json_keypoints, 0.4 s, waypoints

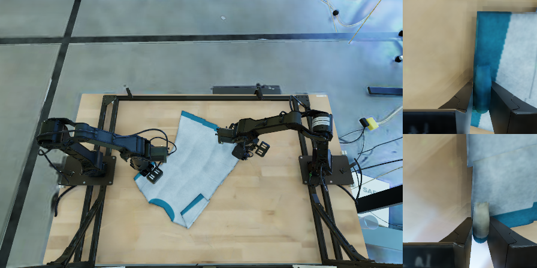R 137 -188 22, 33 -27 -90, 59 81 -3, 12. L -2 275 17, -7 9 -99, -62 -78 -3, 12. Camera -298 38 1049, 41 -1 -91, -1 -100 1
{"right": {"points": [97.2, -155.4, 130.9, 127.3, -201.1, 22.9, 146.0, -175.6, 22.0]}, "left": {"points": [6.5, 264.6, 135.9, -11.4, 263.0, 16.2, 8.3, 287.9, 17.1]}}

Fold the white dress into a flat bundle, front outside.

{"right": {"points": [118.4, -146.0, 132.0, 155.0, -184.1, 23.7, 165.4, -167.1, 23.1]}, "left": {"points": [-6.4, 264.9, 136.7, -20.5, 265.8, 17.2, -9.6, 282.5, 17.7]}}
